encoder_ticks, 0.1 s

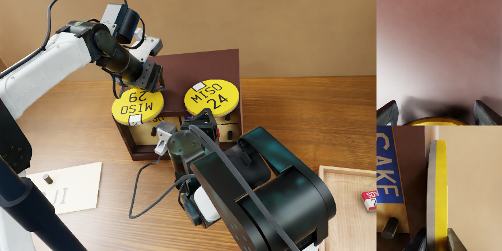R joints 40 99 34 64 42 -91, 394 -64 194, 100 -3 -2, 2 1 100, 12. L joints -18 117 113 -56 -1 1, 490 94 204, 49 -16 -86, -30 -95 0, 58. Camera -116 -201 700, 66 24 -71, 18 -97 -16
2507,3175,2433,2779,2527,1012,12,1845,3378,3339,1409,2041,2064,58

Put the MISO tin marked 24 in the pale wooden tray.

2507,3152,2436,2752,2527,1012,0,1845,3373,3350,1416,2041,2065,58
